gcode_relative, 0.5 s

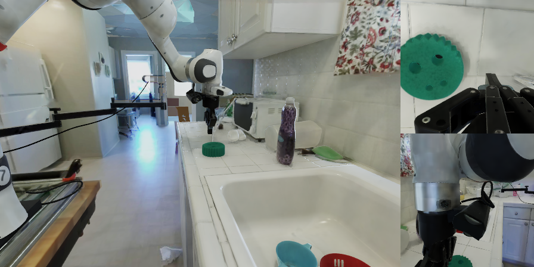R 568 445 284, -1 10 -100, -2 99 10, 0. Camera 364 -405 498, 18 95 -25, 98 -19 -1

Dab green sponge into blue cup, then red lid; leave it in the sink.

G91 G1 X-4.7 Y-3.0 Z-52.2 A0.2 B-0.2 C0.8 S0.0
